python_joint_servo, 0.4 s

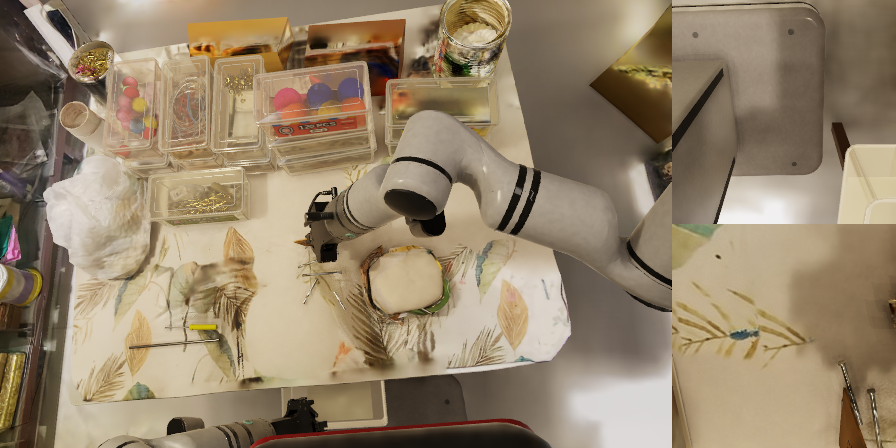R joints 60 109 -126 -74 62 65 148, 331 73 66, 9 44 -89, -99 -2 -10, 1. L joints 31 -108 128 120 146 76 -289, 54 97 -18, -3 -44 -90, 100 -2 -3, 2. Camera 156 -19 715, 28 8 -96, -9 -99 -11
right.servo_j([1.054, 1.905, -2.202, -1.300, 1.074, 1.136, 2.592])
right.gripper.move(0.001)
left.servo_j([0.549, -1.893, 2.237, 2.102, 2.540, 1.331, -5.042])
left.gripper.move(0.002)

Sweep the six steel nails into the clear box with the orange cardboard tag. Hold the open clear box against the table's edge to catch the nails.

right.servo_j([1.010, 1.907, -2.228, -1.407, 1.069, 1.185, 2.682])
right.gripper.move(0.000)
left.gripper.move(0.000)
